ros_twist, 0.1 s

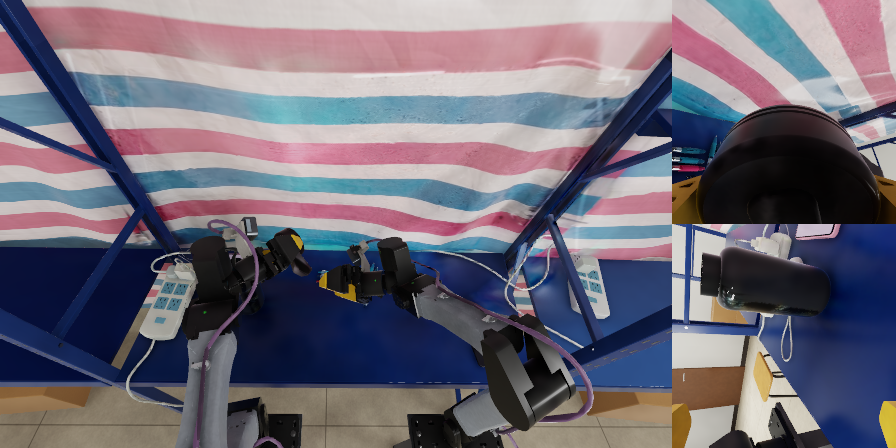R 291 60 170, 10 92 -39, 23 -40 -89, 93. L 313 155 309, 72 -66 -22, -20 -49 85, 68. Camera -71 71 876, 62 -2 -78, 0 -100 3

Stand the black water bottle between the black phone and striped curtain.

right_twist: {linear: {x: -0.031, y: 0.131, z: -0.097}, angular: {x: -0.20, y: -1.38, z: 0.04}}
right_gripper: {position: 0.093}
left_twist: {linear: {x: 0.019, y: 0.080, z: -0.005}, angular: {x: -0.28, y: 1.06, z: 0.74}}
left_gripper: {position: 0.056}
